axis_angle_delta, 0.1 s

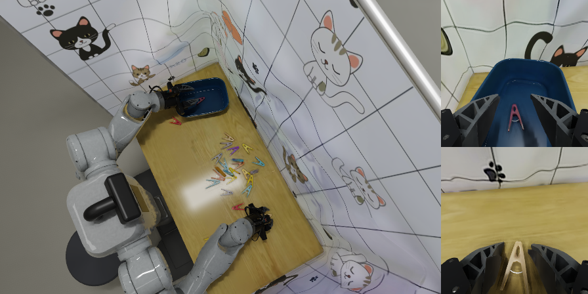R 434 -249 13, 70 -7 -71, -11 -99 -1, 38. L 384 350 99, 87 -4 -48, -6 -100 -3, 43. Camera 262 -144 1298, 10 19 -98, 89 -45 0

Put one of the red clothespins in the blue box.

right position: -0.5 0.4 2.5; rotation: -0.33 -0.66 -0.67 0.6; gripper: 3.9
left position: -2.0 -0.6 0.5; rotation: -0.57 -0.78 0.25 4.1; gripper: 4.3
